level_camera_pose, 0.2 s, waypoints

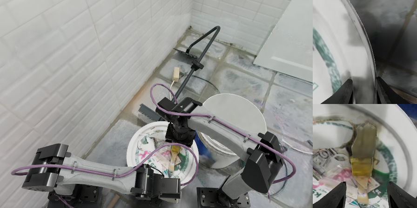R 102 728 285, 4 100 -3, 97 -4 -25, 45. L 15 788 116, 18 98 10, -18 13 -97, 24. Camera 1077, 1 84 55, 100 -2 0
R525682321504600497597496475045 L504697279518598510482513403024

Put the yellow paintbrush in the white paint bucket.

R524681322503600500596497473046 L504697279518598510482513403000
